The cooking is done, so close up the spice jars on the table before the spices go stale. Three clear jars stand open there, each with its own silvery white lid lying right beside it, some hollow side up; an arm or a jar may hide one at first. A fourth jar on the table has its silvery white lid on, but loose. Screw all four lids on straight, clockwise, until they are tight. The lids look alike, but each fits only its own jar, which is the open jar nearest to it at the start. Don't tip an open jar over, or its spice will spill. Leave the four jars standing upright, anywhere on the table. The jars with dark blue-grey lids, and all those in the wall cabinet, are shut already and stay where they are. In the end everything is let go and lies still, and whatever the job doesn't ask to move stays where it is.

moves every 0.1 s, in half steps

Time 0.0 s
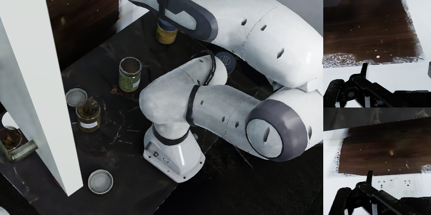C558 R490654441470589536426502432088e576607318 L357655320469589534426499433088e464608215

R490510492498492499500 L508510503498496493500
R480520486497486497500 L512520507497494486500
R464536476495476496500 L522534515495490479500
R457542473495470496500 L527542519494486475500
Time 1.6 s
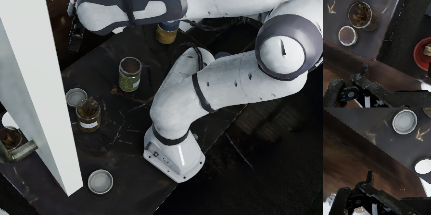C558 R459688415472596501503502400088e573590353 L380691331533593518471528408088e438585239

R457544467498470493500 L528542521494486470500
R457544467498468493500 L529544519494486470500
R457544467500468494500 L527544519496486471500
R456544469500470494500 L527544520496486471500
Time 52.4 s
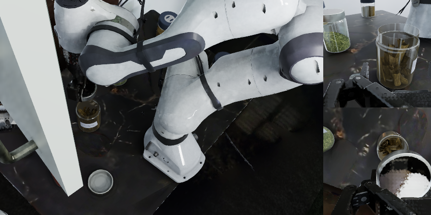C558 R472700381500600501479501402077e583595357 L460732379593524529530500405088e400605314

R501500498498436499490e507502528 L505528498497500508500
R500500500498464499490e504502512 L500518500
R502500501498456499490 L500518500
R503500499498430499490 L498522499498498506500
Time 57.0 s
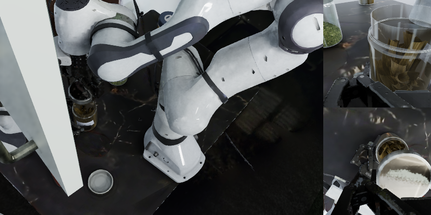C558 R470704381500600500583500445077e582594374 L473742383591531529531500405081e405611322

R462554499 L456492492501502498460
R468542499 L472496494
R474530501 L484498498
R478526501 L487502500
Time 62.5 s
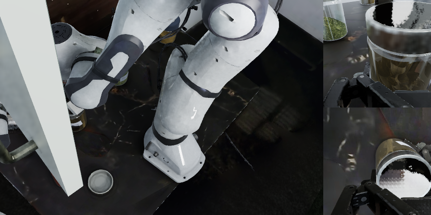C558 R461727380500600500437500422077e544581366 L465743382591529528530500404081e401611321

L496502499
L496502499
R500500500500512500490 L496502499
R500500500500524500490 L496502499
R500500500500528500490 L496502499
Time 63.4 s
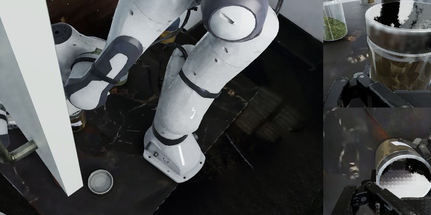C558 R461727380500600500422500438077e544581365 L465742382591530528529500404081e401611321

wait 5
R501500503500512500490
R501500503500526500490
R502500501501518498490
L499504497
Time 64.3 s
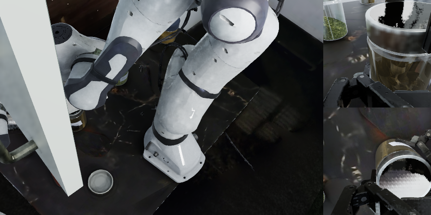C558 R461727380500600500415500447077e544581364 L465742382591530528530500404081e401611321

L498504499
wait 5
R501500503500512500490
R501500503500522500490
R500500500500500500490
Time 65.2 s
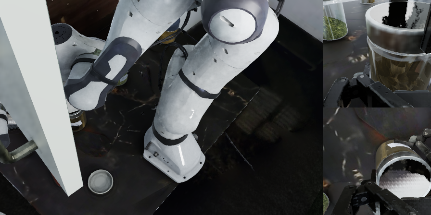C558 R461727380500600500412500453077e543581364 L465743382591530528530500405081e401611321

R500500500500500500490
hold
hold
hold
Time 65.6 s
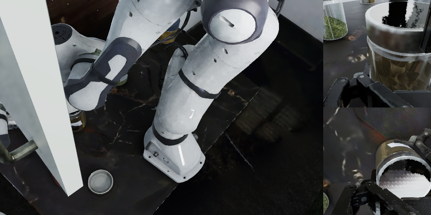C558 R461727380500600500412500453077e543581364 L465743382591530528530500405081e401611321

hold
R500500500500500500514 L499502497500500500514
R500500500500500500511 L499502497500500500507
R500480500500500500511 L481496493500500500507
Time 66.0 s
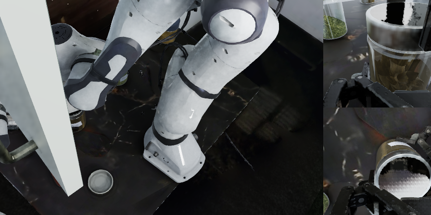C558 R461727380500600500411500454085e545581363 L464743381591530528530500405086e401611320

R500460500500500500506 L465488491
R493446489498490499500 L447476487
R486450480497480497500 L442472479
R473462458495472496500 L454468470500504496500
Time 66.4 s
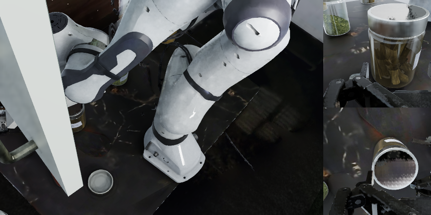C558 R459717378500600499416500445088e553582362 L453739377591530528530500404088e398608316

R464468446495468496500 L466466466501506492500
R474480433495466496500 L474468461501506492500
R485490431497466497500 L475468459501506492500
R506494427497466497500 L477466459502506490500
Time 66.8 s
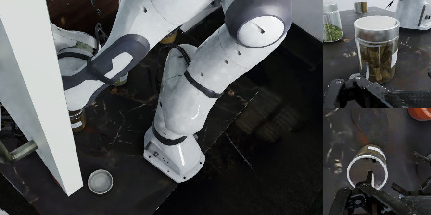C558 R454713367502600498431500428088e551582364 L448734369594525525526499403088e396605311

R520494429497466497500 L478468462502506490500
R532494431495466496500 L478470462503506492500
R538498433497468497500 L478468462503506492500
R543502437498468495500 L478468462501506492500
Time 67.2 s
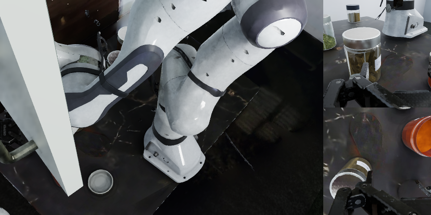C558 R461713352506600497453500412088e556583365 L443727359596517521521499402088e393602307

R542502439498468495500 L478470462501506492500
R543504441497468497500 L477470464503506492500
R545508442497468497500 L477470464503506492500
R551518444498468495500 L477472464501506492500
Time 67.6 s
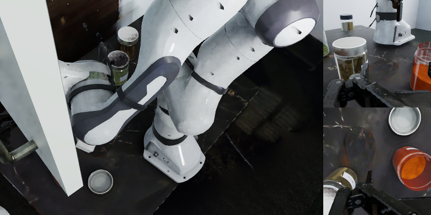C558 R470714340510599498476500403088e560584367 L439721351598511517517499402088e391601303

R549522448498468495500 L479472465501506492500
R549530454500468496500 L480472467503506492500
R548538458499466497500 L479474469502506494500
R543548465500466496500 L481478472502506494500
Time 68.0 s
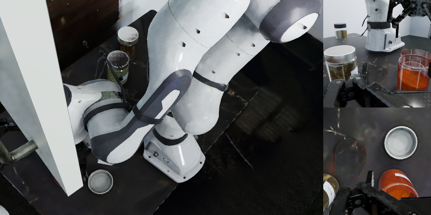C558 R480721332513599501501501400088e557583368 L435716344599505513513499401088e390600300

R537554469500468496500 L484478475502504494500
R525556477500470496500 L486482480501504496500
R519552484499476497500 L489486483
R512542490499480497500 L492488488501502498500
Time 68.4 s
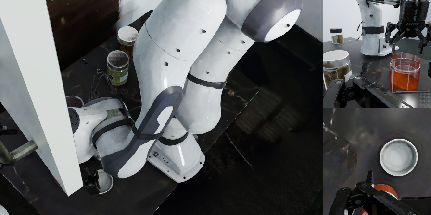C558 R485732328516599504520500402088e546581364 L432713339599503511511500401088e389599298

R507522492498488499500 L496492494
R505518493500492500500 L493494495
R506520496501490498500 L495494496501502498500
R506526496501488498500 L493494495
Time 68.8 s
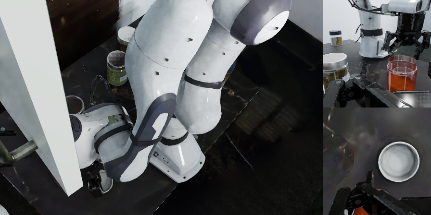C558 R486736328516599505527500404088e541581362 L431712338599501511511500401088e389599297

R501520496501490498500 L494496498
R501512496500492500500 L494496498
R501512496500492500500 L496496499
R501514496500494500500 L496496499501502498500
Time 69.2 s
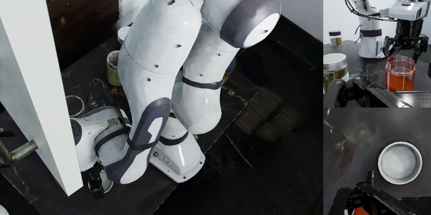C558 R486739328516599505532500405088e536581360 L431711337599501510510500401088e389599297

R501514496 L497494497
R500512496 L494496498
R501506496 L494498500
R501504496 L497498501
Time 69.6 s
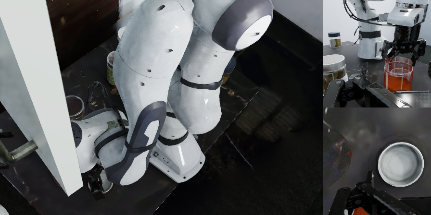C558 R486741328516599506533500405088e533582358 L430711336599500510510500401088e388599297

hold
hold
hold
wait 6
R503514499500498500500 L500500500539500504500
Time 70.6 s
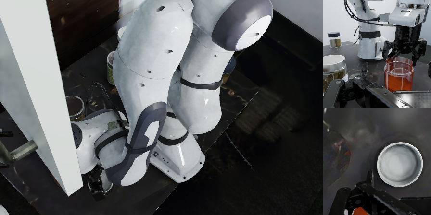C558 R486741327516599506533500406088e532582357 L430710336600500510510506401088e388599296

R504526500 L500500500570500507500
R506530500 L499500497564500506500
R504524501 L499502497556500506500
R502516501 L501502498550500504500
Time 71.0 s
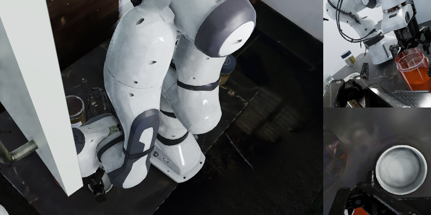C558 R487747327516599506534500406088e525583354 L430710337600500509508551414088e388599295

R502514501 L501502498544500503500
R502514501 L501504498541500504500
R501512503 L500504500537500503500
R501512503 L501504498566500505500
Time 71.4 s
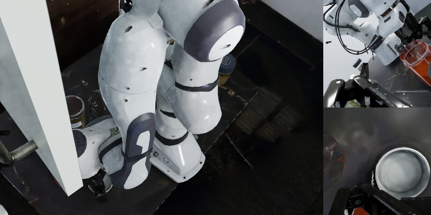C558 R488750327516599506534500406088e521584352 L430710337600500509506578437088e387599295

R499510502 L499504497597500508500
R500506500 L499504497558500504500
L501502498513500500500
hold
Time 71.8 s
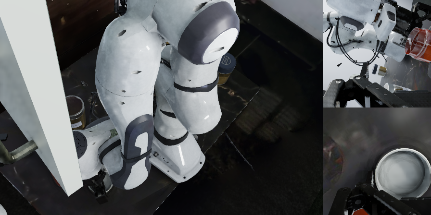C558 R488751327516599506534500406088e519585352 L430710336600500509503594466088e386599294

hold
hold
hold
R499498502500498500460 L500502500512498502500
R499498502500498500460 L500502500525498503500
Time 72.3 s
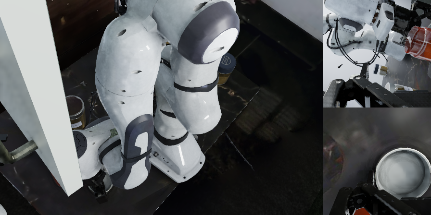C558 R488751327516599506534500406081e521584352 L430710336600500509502596473088e386599294

R497478501501500498460 L500500500527500502500
R498460499501500498460 L500500500525500503500
R496436499500500500460 L500500500523500502500
R501430498500500500460 L500500500521500501500
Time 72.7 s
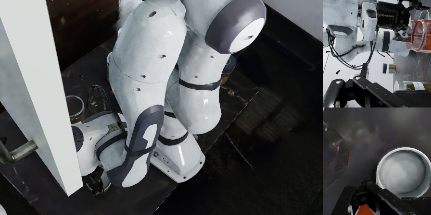C558 R487741327516599506534501406077e532582357 L430710337600500509501600491088e385599293

R503428499 L501500498521500501500
R503456499 L501502498513500500500
R501456498498490499490 L501502498513500500500
R498448499497482501490 L500502500521500501500
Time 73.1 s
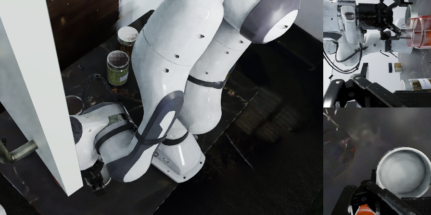C558 R486732327516599507537500407077e545581363 L430710336600500510500600501088e385599293

R496434499499486504490 L500502500521500501500
R496442500499478504490 L500502500523500502500
R489456500496464505490 L501502498526500503500
R476456502496462505490 L501500498526500503500
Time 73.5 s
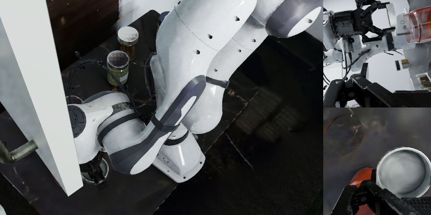C558 R483719327509599508557501418077e560584372 L430710337600500510498597522088e384599293

R473456505496464505490 L501500498527500502500
R464464504494462504490 L501500498529500502500
R457472506494462504490 L501500498529502502500
R453482506494462504490 L501502498526500503500
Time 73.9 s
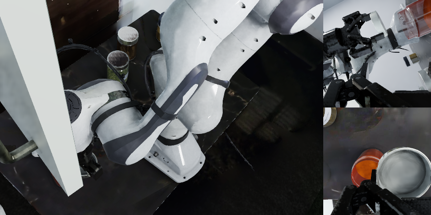C558 R475711329503600506578502438077e563585375 L430710336600500509496590543088e384599292

R449488507494462504490 L500502500527500502500
R446496508492462504490 L500502500527500502500
R447498510492462504490 L500500500527500502500
R448500513490462503490 L500500500529500502500
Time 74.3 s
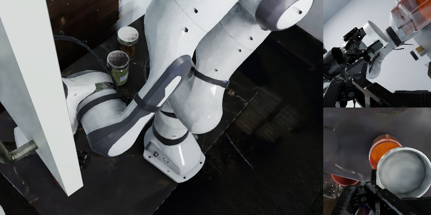C558 R464710331498600502593503463077e557584375 L430710337600500509494579561088e383600291

R446502512491462501490 L501500498529500502500
R448502515491462501490e456492492 L501502498526500503500
R450504515493462502490 L500502500526500503500
R454504515491466501490 L501500498527500502500
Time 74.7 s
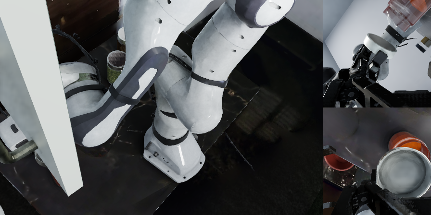C558 R453710335496600496599503490077e549582374 L430710337600500509493564576088e383600291

R460504511492472499490 L501500498523500502500
R468504505494478500490 L501502498518500502500
R476506502496480500490 L501502498518500502500
R480508501496484499490 L501500498517500500500
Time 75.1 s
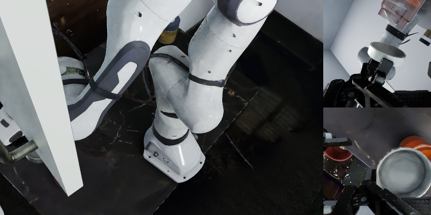C558 R446711337497600492600503507077e543582374 L430710336600500510492552585088e383600290

R483508500494488498490 L501500498515500501500
R484506498496488499490 L500500500513500500500
R492502499496492499490 L500500500508500501500
R492504499498494499490 L500502500511500500500
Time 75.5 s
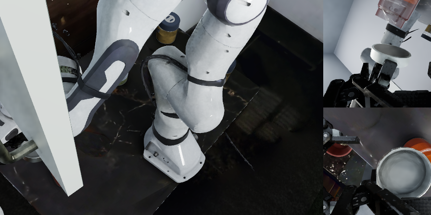C558 R444712337498600490599503514077e539581373 L430710336600500510491545589088e382600290

R492508499496490499490 L500502500516500502500
R492508497496492499490 L500502500513500500500
R494508498 L500500500516500502500
R499506497498496499490 L501500498525502503500
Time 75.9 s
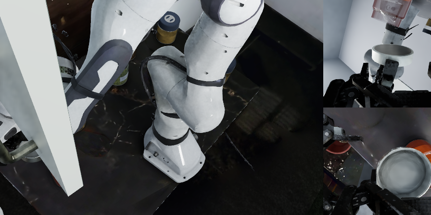C558 R442713337499599489598503518077e537581372 L430710337600500510491535593088e382600290

R499506497 L501500498515502501500
R499504497
R500500496
hold
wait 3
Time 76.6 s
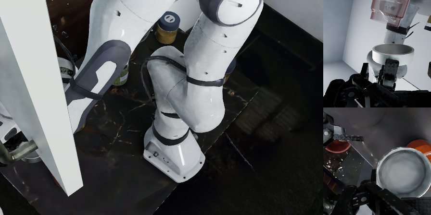C558 R442713337500599488598503519077e536581372 L430710336600500509491529595088e382600290

hold
hold
hold
L517504500
L533506502
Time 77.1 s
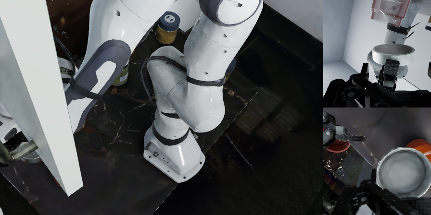C558 R442713337500599488598503519077e536581372 L432710336600500509492529595088e382600290

L545508504
L541504504
L533500504
L525500503
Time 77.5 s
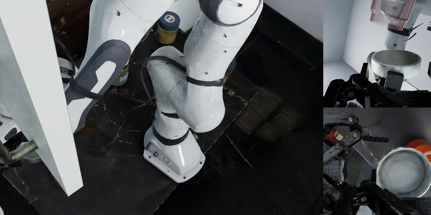C558 R442713337500599488598503519077e536581372 L440711337600499509492529595088e383599292

L520500503
L518502502
L516500502
L516500502e500496494
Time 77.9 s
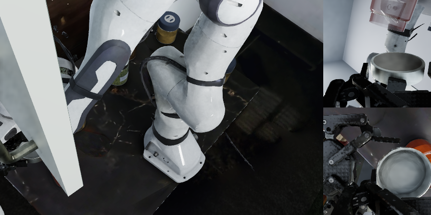C558 R442713337500599488598503519077e536581372 L443711337600499508492529595088e384599292

L512500502e499498491
L510502502
L511502500
L510502502
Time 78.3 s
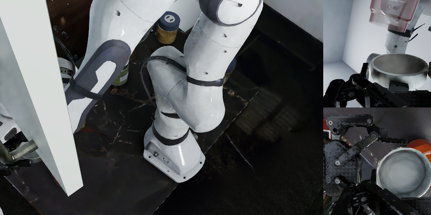C558 R442713337500599488598503519077e536581372 L445711337600500509492529595088e384599291

L506502502
hold
hold
L500502500500498500460
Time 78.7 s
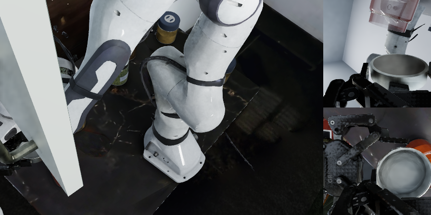C558 R442713337500599488598503519077e536581372 L445711338600500509492529595087e384599291

L500502500500498500460
L500500500500500500460
L499500502502500501460
L500500500502500501460
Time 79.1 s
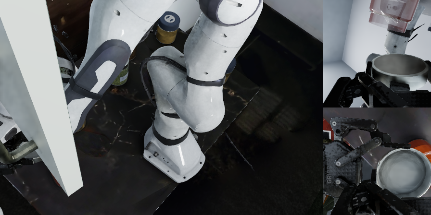C558 R443713337500599488598502519077e536581372 L445711337600500509491529595077e384599291

L502500501500500500460
R498500499501500503514
R498500499501500503511
R498476506499500502511
